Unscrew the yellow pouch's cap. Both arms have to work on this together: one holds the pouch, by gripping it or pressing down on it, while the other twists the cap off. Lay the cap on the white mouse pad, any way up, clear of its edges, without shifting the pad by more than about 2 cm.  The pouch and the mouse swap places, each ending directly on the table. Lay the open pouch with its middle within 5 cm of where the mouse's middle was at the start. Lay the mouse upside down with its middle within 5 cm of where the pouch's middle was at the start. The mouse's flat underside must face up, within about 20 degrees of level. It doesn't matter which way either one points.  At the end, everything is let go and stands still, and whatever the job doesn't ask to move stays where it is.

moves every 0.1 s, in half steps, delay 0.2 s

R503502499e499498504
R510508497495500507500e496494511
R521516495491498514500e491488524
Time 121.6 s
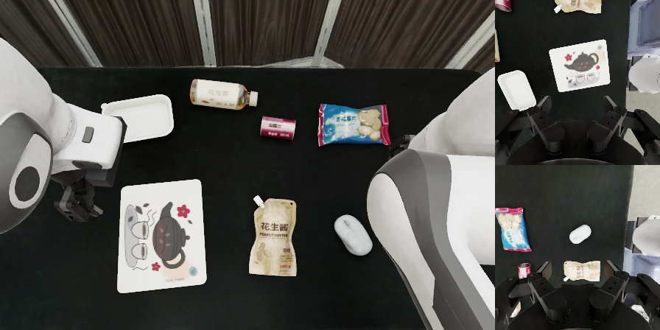C569 R560647294498600500497500400085e557561176 L438647299501600497493497400085e432561183

R532524493486498521500e487482542
R538526495487498525500e487478553
R539526491488496532500e490478558
R546526491491498537500e496480564
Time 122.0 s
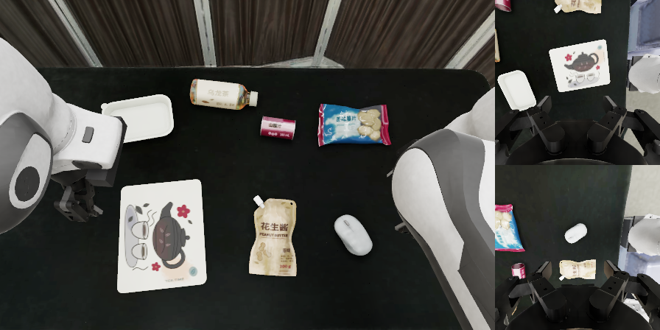C569 R564650293488599494498493400085e556559181 L438647299501600497493497400085e432561183

R550526491495500543500e502480571
R553524496503500546500e509482576
R555520494509502546500e516486574
R559516496516506544500e523490570
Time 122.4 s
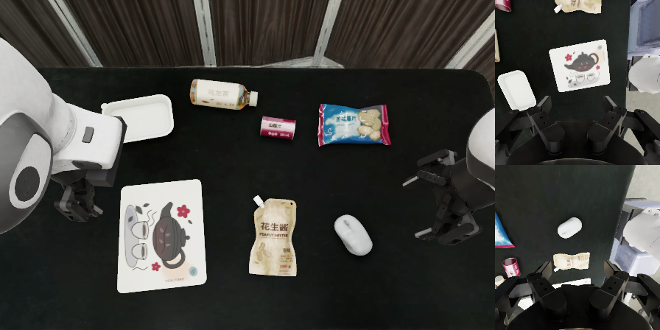C569 R574656291461591489501489401085e556555194 L438647299501600497493497400085e432561183

R563514497521508542500e532494565
R566514499527510537500e538496560
R565512498529512532500e540500553
R563510497529512525500e538502541
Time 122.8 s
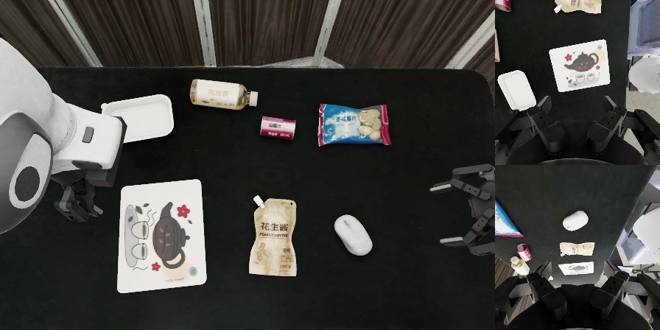C569 R586660289435576503498502400085e560553207 L438647299501600497493497400085e432561183

R557506495527512518500e535504532
R550506497523512513500e532504524
R536504496518508509500e524504517
R520502499511504506500e516502510
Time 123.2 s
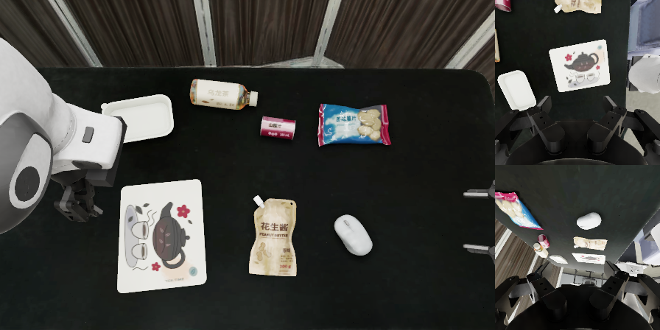C569 R599662288425561523487521403085e568554215 L438647299501600497493497400085e432561183

R508500503e509502505
hold
hold
hold
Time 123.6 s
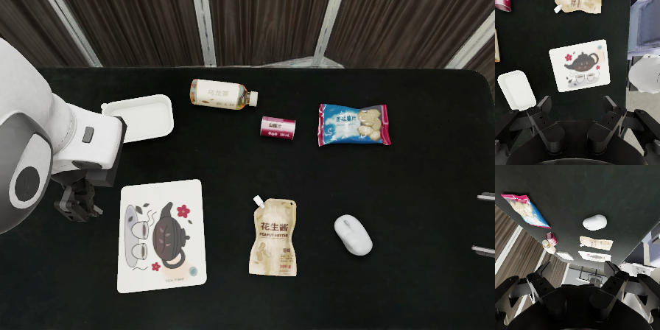C569 R603662288423557530483527405085e571554217 L438647299501600497493497400085e432561183

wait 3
L504500506e500498506
L515504518501506504500e498490523
L535508538499512508500e499480549
L558516557499518515500e501470579
L581524570501522515500e506468600
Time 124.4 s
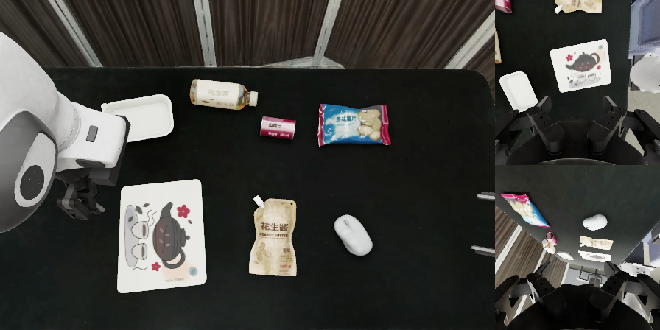C569 R603662288423557530483527405085e571554217 L440647301499600498490498401085e432560186

L607534575501528515500e513472611
L635548572502534513500e525478624
L663562567502538511500e538488635
L690576550504540508500e550500637
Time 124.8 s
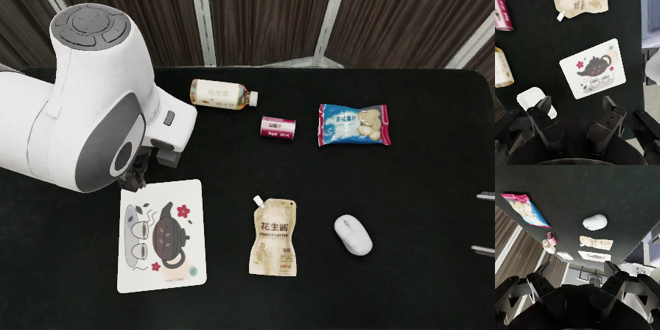C569 R603662288423557530483527405085e571554217 L459653314488599500471496404085e434555204

L709586523501540504500e563514631
L721596495500542500500e574528625
L725604467498542495500e582542613
L717606440497538490500e586550597
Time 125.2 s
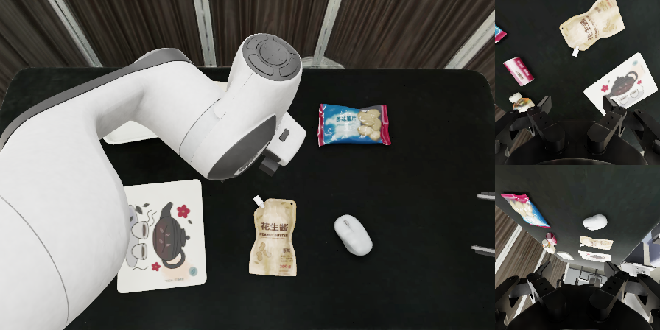C569 R603662288423557530483527405085e571554217 L493667321484599505447496415085e442554228

L700602417493534489500e586558580
L679594405493530489500e581560563
L648582403493524491500e571558549
L617566413493520491500e559550536
